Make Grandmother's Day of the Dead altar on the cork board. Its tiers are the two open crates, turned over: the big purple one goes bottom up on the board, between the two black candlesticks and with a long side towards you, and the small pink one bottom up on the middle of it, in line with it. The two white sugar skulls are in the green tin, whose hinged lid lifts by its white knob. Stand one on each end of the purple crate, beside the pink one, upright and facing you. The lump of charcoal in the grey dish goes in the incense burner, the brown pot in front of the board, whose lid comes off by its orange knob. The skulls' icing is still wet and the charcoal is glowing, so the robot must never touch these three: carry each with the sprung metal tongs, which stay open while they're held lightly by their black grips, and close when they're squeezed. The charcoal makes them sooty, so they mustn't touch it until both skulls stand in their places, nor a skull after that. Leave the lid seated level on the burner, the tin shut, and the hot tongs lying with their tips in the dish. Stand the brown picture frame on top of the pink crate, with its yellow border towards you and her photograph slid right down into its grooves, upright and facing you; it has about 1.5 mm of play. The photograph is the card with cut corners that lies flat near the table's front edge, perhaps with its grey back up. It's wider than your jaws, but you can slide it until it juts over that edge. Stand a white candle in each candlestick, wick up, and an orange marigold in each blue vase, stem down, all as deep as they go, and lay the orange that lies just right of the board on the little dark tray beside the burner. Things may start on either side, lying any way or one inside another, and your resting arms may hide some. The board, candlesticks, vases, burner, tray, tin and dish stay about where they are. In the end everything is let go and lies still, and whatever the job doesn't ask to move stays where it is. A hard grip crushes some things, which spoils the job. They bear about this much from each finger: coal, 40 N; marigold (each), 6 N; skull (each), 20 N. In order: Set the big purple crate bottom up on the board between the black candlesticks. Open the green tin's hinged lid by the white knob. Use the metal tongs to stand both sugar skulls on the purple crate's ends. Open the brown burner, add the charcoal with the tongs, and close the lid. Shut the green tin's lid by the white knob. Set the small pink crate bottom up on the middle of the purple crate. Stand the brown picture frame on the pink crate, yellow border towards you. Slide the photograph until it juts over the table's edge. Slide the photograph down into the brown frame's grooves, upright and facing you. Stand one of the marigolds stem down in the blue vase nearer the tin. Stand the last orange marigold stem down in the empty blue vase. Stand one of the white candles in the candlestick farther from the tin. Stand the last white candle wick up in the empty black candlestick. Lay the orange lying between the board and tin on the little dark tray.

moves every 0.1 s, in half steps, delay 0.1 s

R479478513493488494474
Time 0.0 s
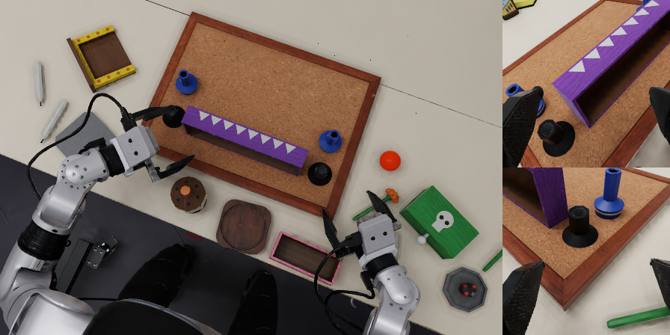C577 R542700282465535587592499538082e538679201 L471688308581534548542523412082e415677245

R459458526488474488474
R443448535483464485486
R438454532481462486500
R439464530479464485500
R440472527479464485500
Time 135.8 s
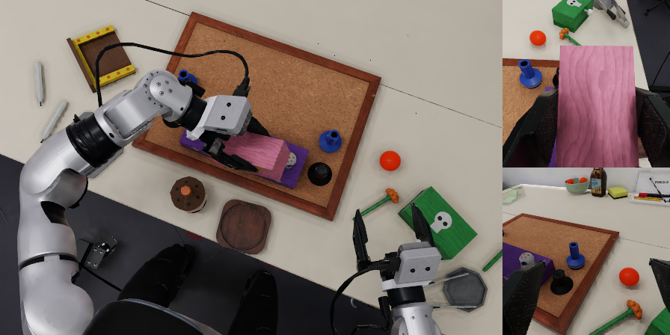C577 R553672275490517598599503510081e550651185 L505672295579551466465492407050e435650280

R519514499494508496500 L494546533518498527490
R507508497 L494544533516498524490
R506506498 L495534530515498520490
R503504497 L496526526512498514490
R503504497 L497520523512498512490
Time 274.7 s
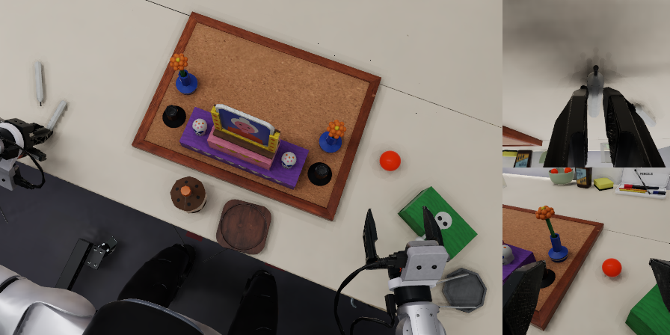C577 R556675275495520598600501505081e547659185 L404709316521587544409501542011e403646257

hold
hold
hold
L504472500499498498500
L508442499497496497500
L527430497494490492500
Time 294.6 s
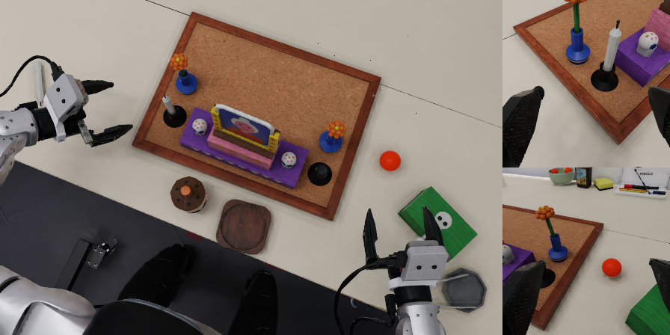C577 R556675275495520598600501505081e547659185 L443686319576547544552497414081e403646256

L443516513487456505500
L443516513487456505500
L440518512488456507500
L438522508486454508500
L437522509486454508500
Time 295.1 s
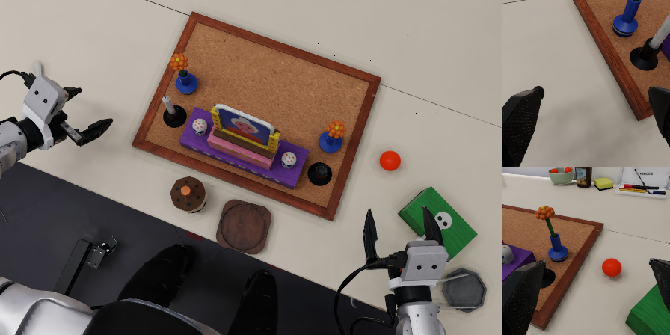C577 R556675275495520598600501505081e547659185 L429691321553557563579493439081e401641253

L437522509486454508500
L434522508486454508500
L433524506486454508500
L432526504484454509500
L430526503484454509500
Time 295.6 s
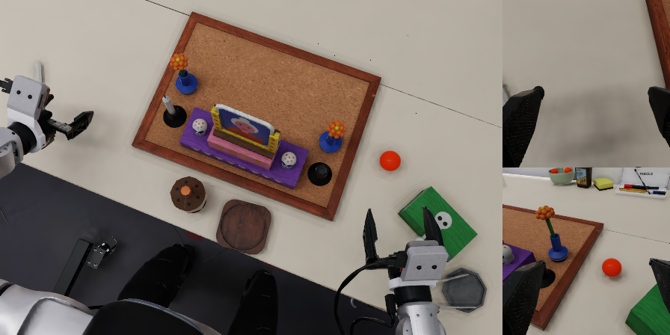C577 R556675275495520598600501505081e547659185 L417695322527566570595493470081e401640252

L430526503484454509500
L434524504486458508500e498532501
L442522502486464508500e500536500
L450514504490470508500
L466500508496482510500
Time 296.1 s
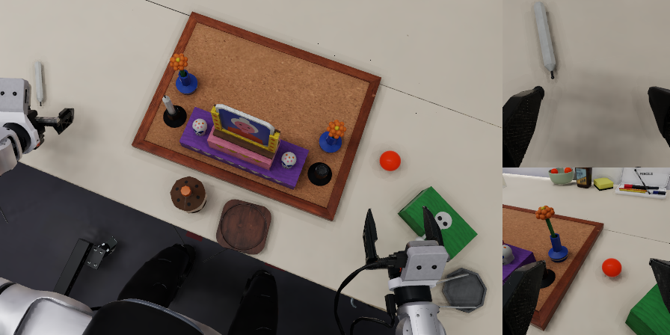C577 R556675275495520598600501505081e547659185 L407701322507574567600493497081e401644252

L471504503497486508500
L476504504496486506500
L475506502495486504500
L474508500493486505500e503524503
L476510499493486505500e503526503
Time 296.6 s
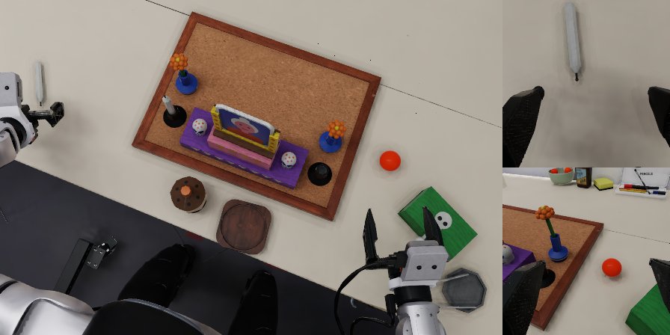C577 R556675275495520598600501505081e547659185 L402701323497576565600497509081e402646253

L475504502496488506500
L474496506499490507500
L484500502498494505500
L490500502
L493502499
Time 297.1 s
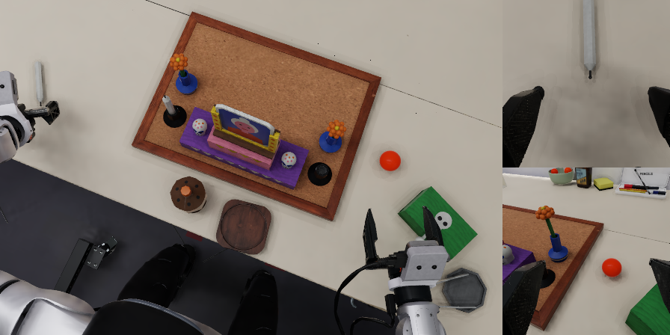C577 R556675275495520598600501505081e547659185 L399702323491577563599498516081e402649254

L494500500
L494500500
L496500500
hold
hold
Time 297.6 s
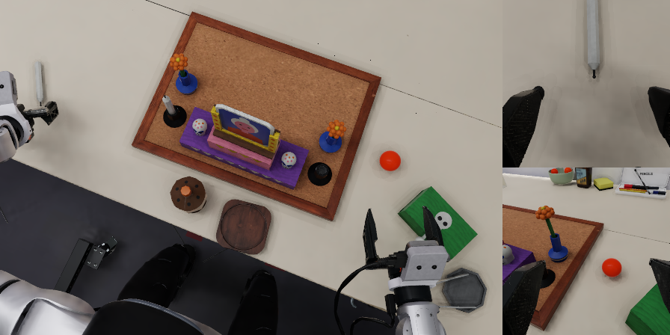C577 R556675275495520598600501505081e547659185 L398703323490578562599500516081e402649254

hold
L499502507502500499460
L499504513502498499460
L497514525500498500464
L494524528498498501483
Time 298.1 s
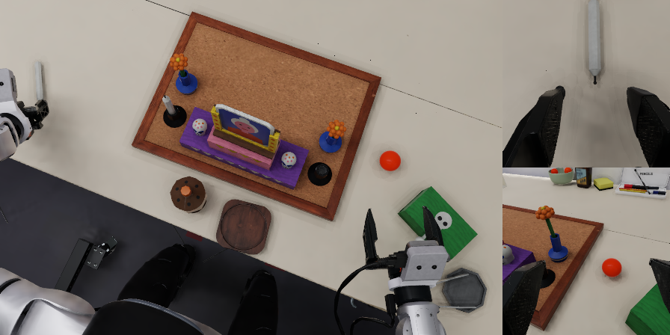C577 R556675275495520598600501505081e547659185 L398703325489577563599500517043e403650256

L490526524499498503494
L484528513
L489524511
L493518514
L494516511
